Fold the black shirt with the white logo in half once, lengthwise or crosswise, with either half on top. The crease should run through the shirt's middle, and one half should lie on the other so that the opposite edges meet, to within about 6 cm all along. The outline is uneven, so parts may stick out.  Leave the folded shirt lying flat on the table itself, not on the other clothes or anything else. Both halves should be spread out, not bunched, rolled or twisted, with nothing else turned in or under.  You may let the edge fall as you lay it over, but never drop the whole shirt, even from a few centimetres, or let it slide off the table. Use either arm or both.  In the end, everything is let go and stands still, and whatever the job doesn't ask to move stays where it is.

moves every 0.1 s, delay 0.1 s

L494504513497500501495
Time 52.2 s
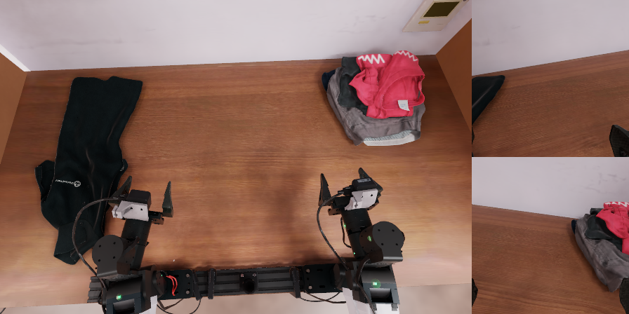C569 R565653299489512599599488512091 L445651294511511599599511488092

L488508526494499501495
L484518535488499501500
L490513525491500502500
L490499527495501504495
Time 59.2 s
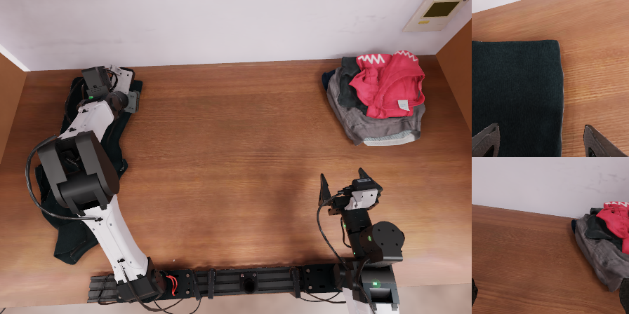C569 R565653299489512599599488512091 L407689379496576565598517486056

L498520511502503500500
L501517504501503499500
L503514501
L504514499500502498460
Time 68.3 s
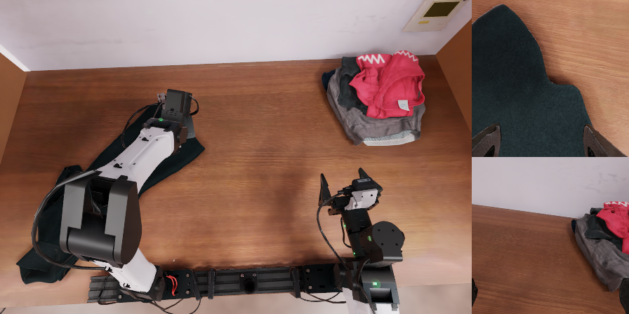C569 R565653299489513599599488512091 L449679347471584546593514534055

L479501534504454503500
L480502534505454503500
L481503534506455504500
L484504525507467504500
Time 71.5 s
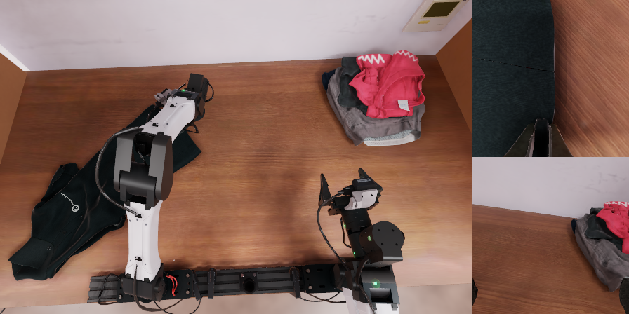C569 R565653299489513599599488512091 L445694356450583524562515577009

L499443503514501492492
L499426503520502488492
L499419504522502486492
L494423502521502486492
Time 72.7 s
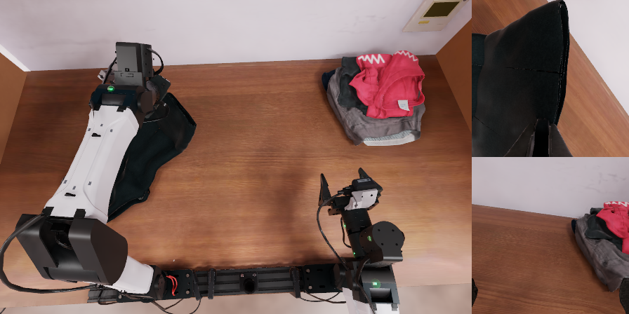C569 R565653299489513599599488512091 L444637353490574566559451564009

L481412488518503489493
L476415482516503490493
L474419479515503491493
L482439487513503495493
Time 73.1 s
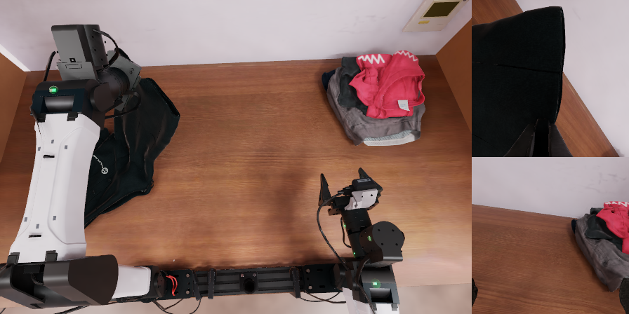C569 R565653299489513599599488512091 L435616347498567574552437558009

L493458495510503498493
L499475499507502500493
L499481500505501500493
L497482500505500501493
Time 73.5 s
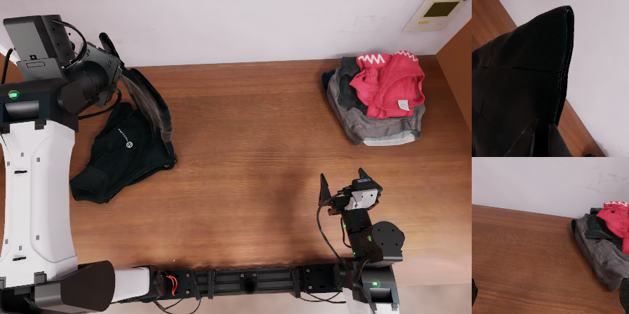C569 R565653299489513599599488512091 L434610345502564577551433554009

L496482500505500501493
L496482500505500501493
L496482500505499502493
L495482500505499502493
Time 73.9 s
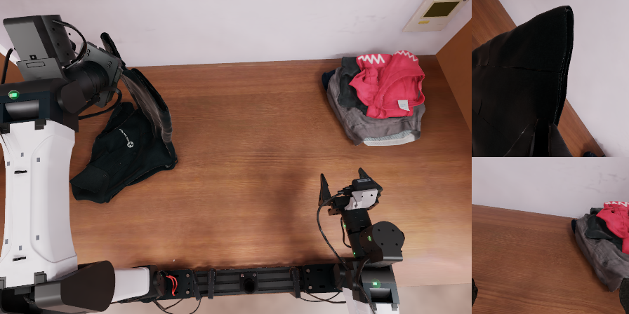C569 R565653299489513599599488512091 L435610346503564577551433554009

L495482500504499502493
L495482500504499502493
L495482500505499502493
L494482501505499502493
L494482501505499502493
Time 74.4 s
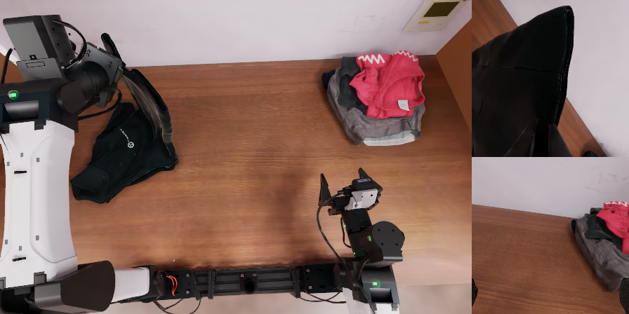C569 R565653299489513599599488512091 L435610345503564577551433554009

L484479491506499501493
L474476481506499501493
L465473472506500501493
L475478476505501501493
L478484476505502501493
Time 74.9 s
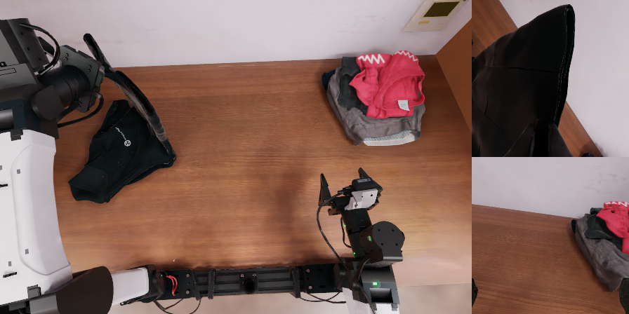C569 R565653299489513599599488512091 L426605339502561579549431553009

L476492474504503500493
L469494469503502499493
L479492477503502500493
L482495478504504500493
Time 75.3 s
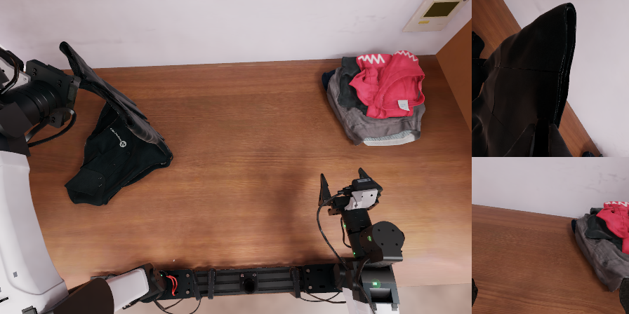C569 R565653299489513599599488512091 L418605332503561580548429552009

L480501476504504500493
L472506471504503499493
L482501479505503500493
L484503480506504500493
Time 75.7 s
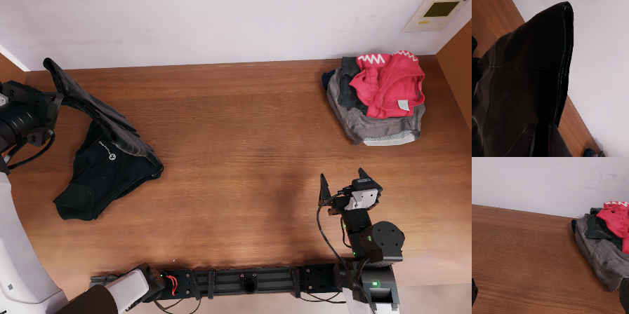C569 R565653299489513599599488512091 L408608323505560580546427552009

L483506479506504500493
L476511475506504500493
L484507483505504501493
L485511485505505501493
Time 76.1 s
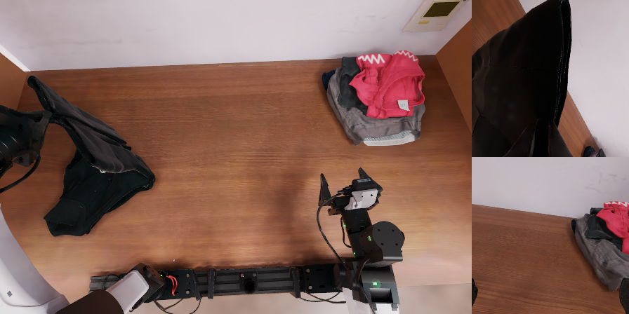C569 R565653299489513599599488512091 L401613316507557582544425549009

L484516483505505501493
L478523478504504501493
L485519484502503501493
L486522485502504501493
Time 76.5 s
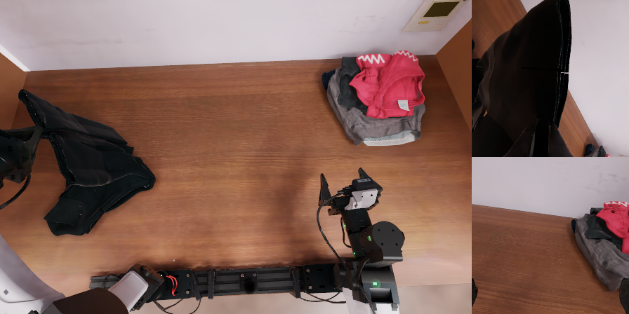C569 R565653299489513599599488512091 L396618309509553584544422545009

L483528484501504501493
L478536480501503500493
L483532486499503500493
L481538487498503499493
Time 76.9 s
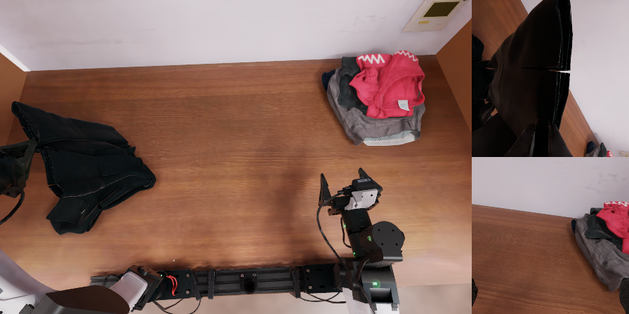C569 R565653299489513599599488512091 L391622304510549587544420540009

L478545485497504499493
L475552480497503498493
L482536485499503500493
L483525485502504501493
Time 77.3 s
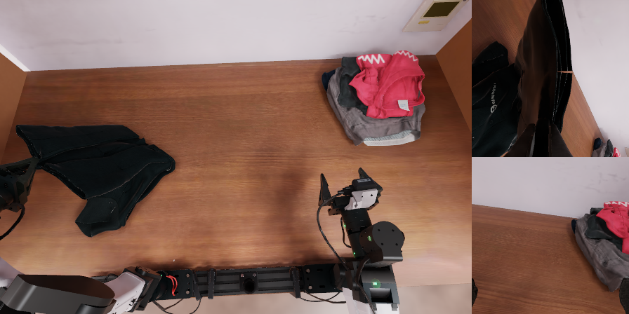C569 R565653299489513599599488512091 L385636299513552584543420543009

L482523484504504501493
L476531480504503499493
L482523486503503499493
L483523486504504500493
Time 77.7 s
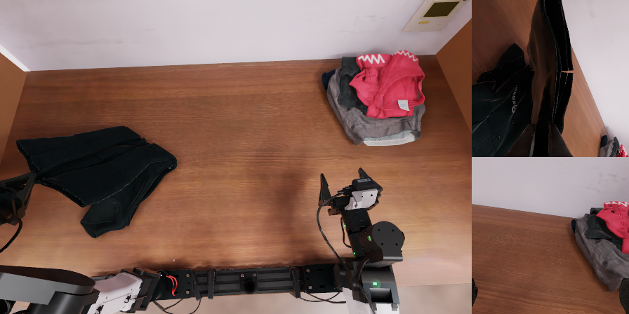C569 R565653299489513599599488512091 L379644293515551585542419541009

L481523484505504500493
L474528480505503500493
L476517486505503503493
L475515488506503505493
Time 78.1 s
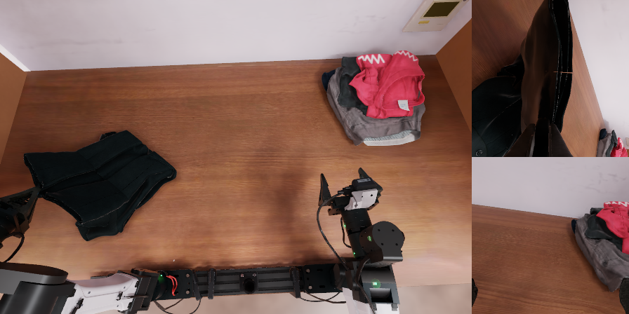C569 R565653299489513599599488512091 L375654287520550584538417540009

L474516487506503505493
L471525483506502503493
L476519487505501504493
L478520488505501504493
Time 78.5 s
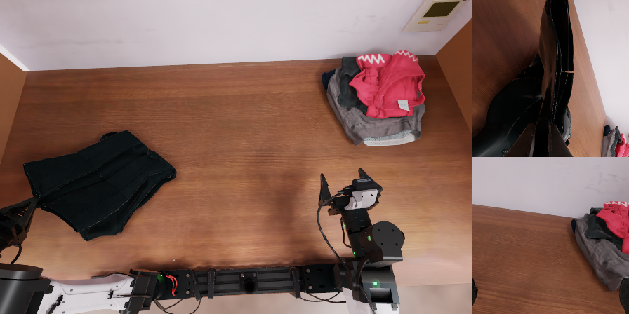C569 R565653299489513599599488512091 L370662282522547585539416537009

L477523488505501504493
L475530485505501502493
L479525488504501501493
L482521491503501503493
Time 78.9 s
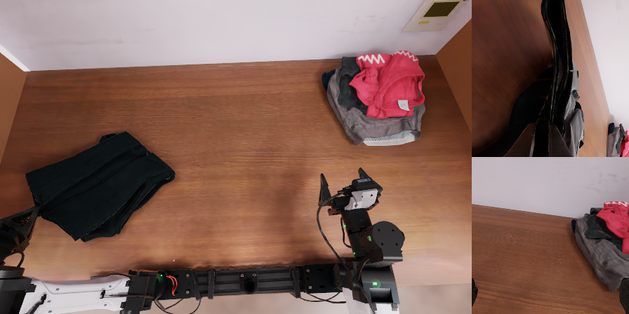C569 R565653299489513599599488512091 L366671278524545586538414535009

L484517493503501504493
L485518493503500503493
L486518492502500503493
L487516493502499502493
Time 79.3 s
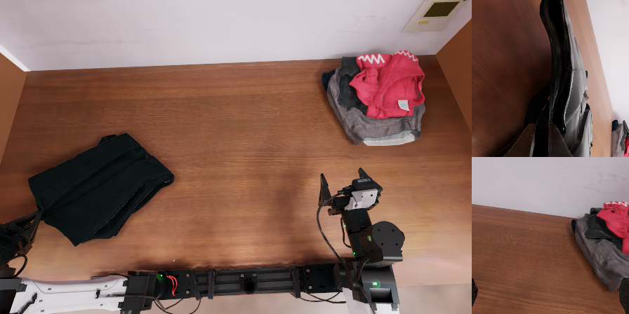C569 R565653299489513599599488512091 L365676277525545586540414533009

L487513494502499503493
L487512495
L487512495
L487512494
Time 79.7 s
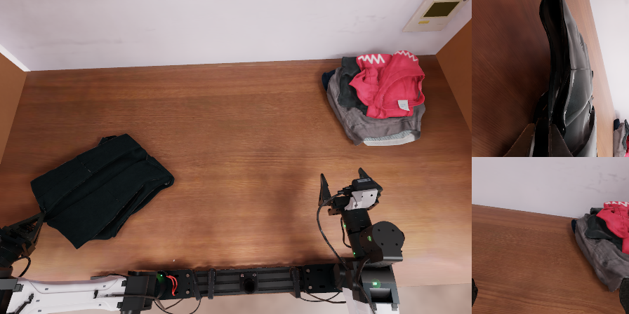C569 R565653299489513599599488512091 L364679277525544586540414532009

L487512494501499502493
L487510494
L488507495
L489506495
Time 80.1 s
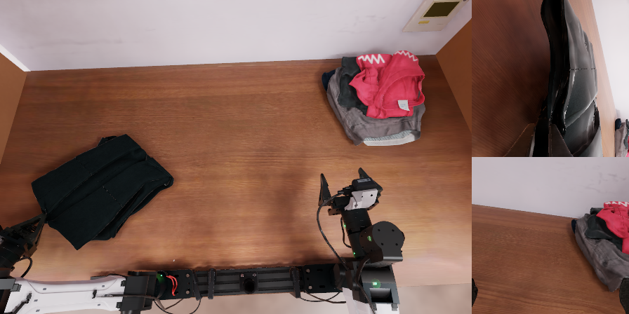C569 R565653299489513599599488512091 L364681276526544586540414532009

L489505495
L489505495
L489505495
L489505495
L489505495
L490505495
L490506495
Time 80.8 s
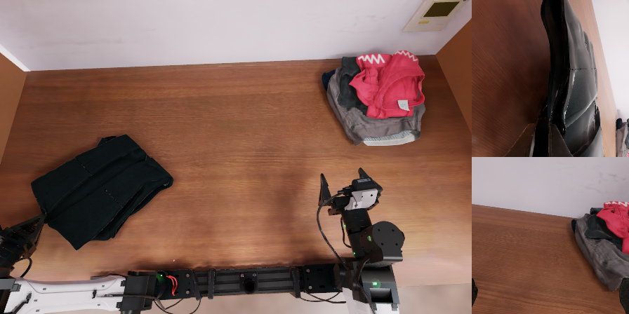C569 R565653299489513599599488512091 L363681276525544586541415531009

L493504496
L493503498
L493503498
L494503498
L494504498
L494503498
L494503498
L494504498
L494504498
L494504498
L494503498
L494503498500499500533
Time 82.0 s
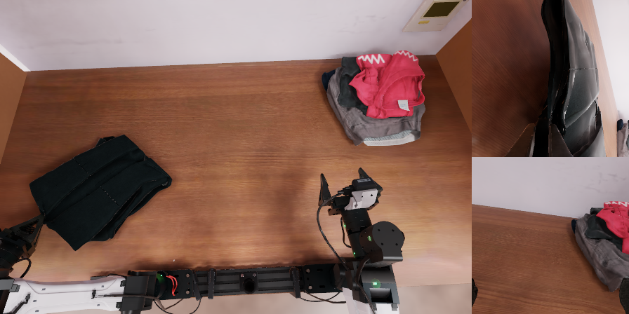C569 R565653299489513599599488512091 L362682276525544586541415532009

L495502498500500500533
L496502498500500500520
L497503498
L499503498
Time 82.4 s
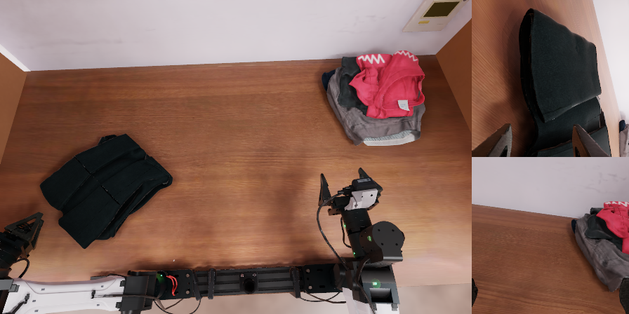C569 R565653299489513599599488512091 L361682276524544586542415531040

L499503498
L495495486
L491488473
L489489472
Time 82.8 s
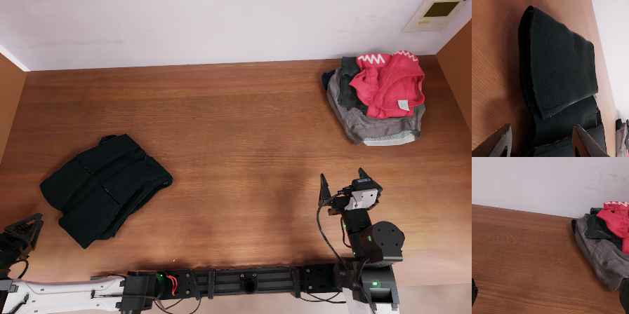C569 R565653299489513599599488512091 L361679272526543587538413532040

L492483472500500505507
L499474475500502503507
L504463479500502503512
L504456483500502506509
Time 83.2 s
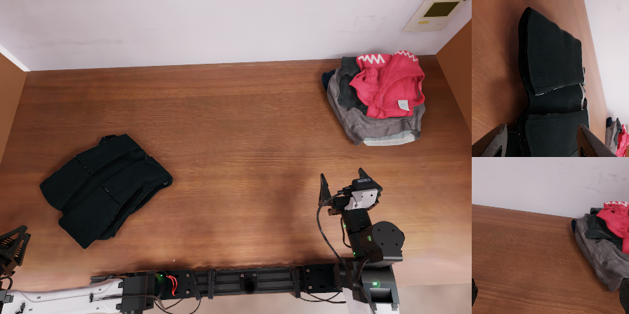C569 R565653299489513599599488512091 L359672264525542587536412531051

L504466490499502507500
L500475495499502509500
L499484498499501507500
L500489498499501504500
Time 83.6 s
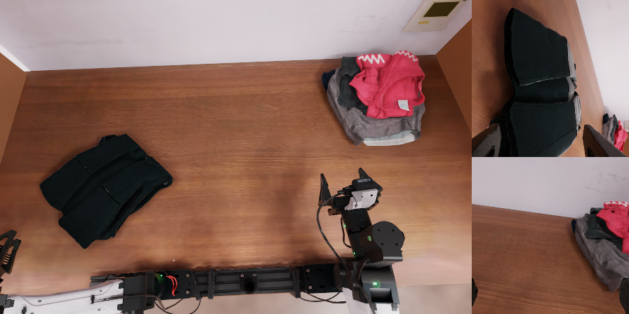C569 R565653299489513599599488512091 L360666262525542587539413531055

L500489498499501504500
L500489498499501504500
L500489498499500504500
L500489498499500503500
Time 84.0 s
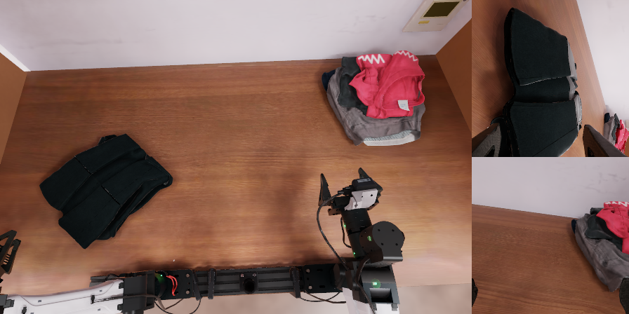C569 R565653299489513599599488512091 L360666262525542587539413531055

L500489498499500503500
L500489498499500503500
L500489498499500503500
L500489498499500503500
L500489498499500503500
L500489498499500503500
L499492499
L500496499
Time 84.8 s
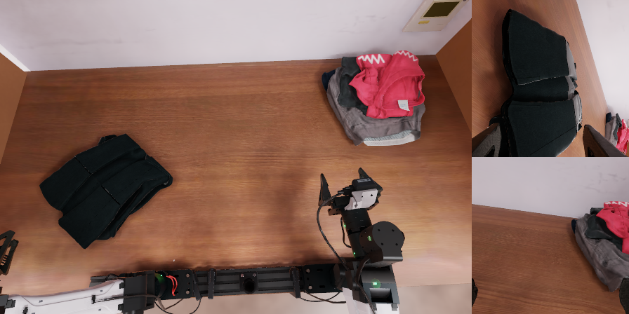C569 R565653299489513599599488512091 L360664261524544587542415531055

hold
hold
hold
hold
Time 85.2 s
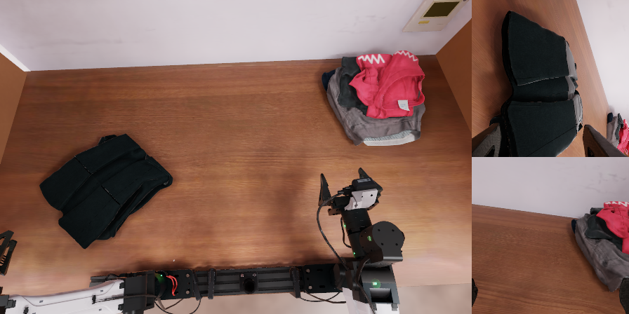C569 R565653299489513599599488512091 L360664261524544587542415531055

hold
hold
hold
hold
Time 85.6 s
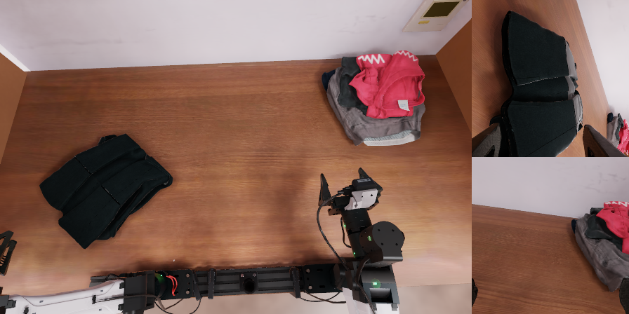C569 R565653299489513599599488512091 L360663261524544587542415531055

hold
hold
hold
hold
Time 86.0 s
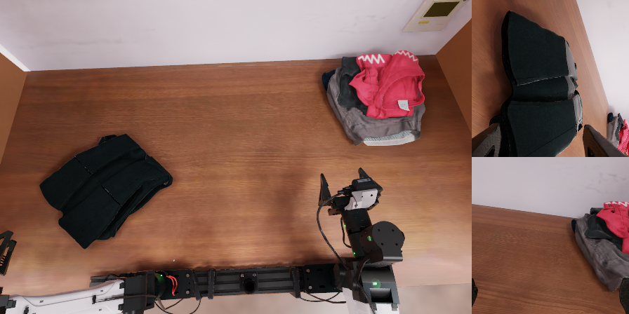C569 R565653299489513599599488512091 L360663261524544587542415531055

done
